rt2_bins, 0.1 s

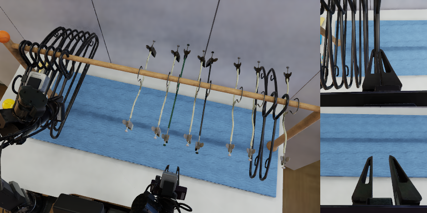R 215 -170 159, 92 0 -39, 1 -100 2, 28. L 302 194 324, 76 0 -65, 0 -100 0, 4. Camera 51 -167 982, 41 10 -91, 24 -97 0

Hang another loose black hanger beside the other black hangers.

0 128 110 132 128 128 128 182 134 128 126 128 129 128 255
